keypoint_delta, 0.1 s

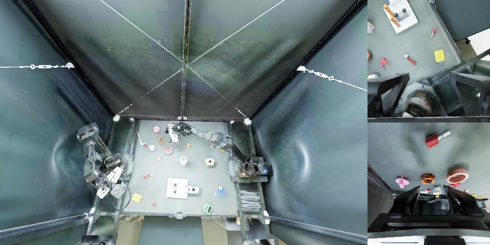R -98 1174 423, -48 87 -13, 28 1 -96, 63. L -316 918 53, 29 95 -14, -52 3 -85, 64. Camera 1252, 3 90 43, 100 -3 0

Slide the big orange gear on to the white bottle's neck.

R488510501501500511495500500 L500500500500500500500500500
